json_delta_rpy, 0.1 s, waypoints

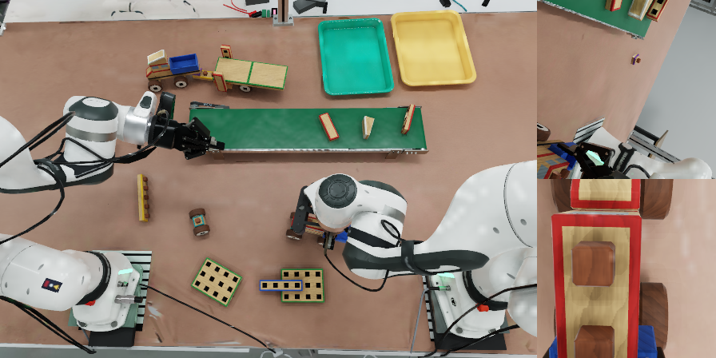R 127 -138 100, -4 -10 -99, 97 -24 -2, 53. L 317 164 271, -11 -94 -33, 40 -34 85, 0. Camera -22 4 1024, 31 4 -95, 1 -100 -4

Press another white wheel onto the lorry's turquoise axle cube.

{"right": {"position": {"x": -0.8, "y": 1.3, "z": -6.3}, "rotation": {"roll": 0.3, "pitch": -0.3, "yaw": -0.2}, "grip": 0.14}, "left": {"position": {"x": 0.9, "y": -0.8, "z": -0.2}, "rotation": {"roll": 0.0, "pitch": -0.2, "yaw": 0.1}}}
